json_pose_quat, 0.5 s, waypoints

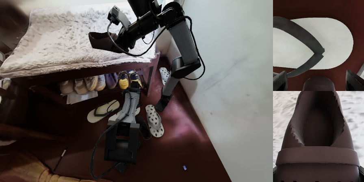R 293 -78 484, 73 38 -58, 46 -89 0, 74. L 151 -4 86, 9 -3 -100, -36 -93 0, 72. Camera -21 189 750, 30 -42 -86, -79 -61 1
{"right": {"position": [0.293, -0.078, 0.484], "rotation": [0.109, -0.862, -0.212, -0.447], "gripper": 0.074}, "left": {"position": [0.151, -0.004, 0.086], "rotation": [0.006, 0.982, -0.181, 0.044], "gripper": 0.072}}

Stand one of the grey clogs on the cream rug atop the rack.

{"right": {"rotation": [0.111, -0.859, -0.211, -0.452], "gripper": 0.098}, "left": {"position": [0.156, -0.004, 0.066], "rotation": [0.006, 0.982, -0.181, 0.046]}}
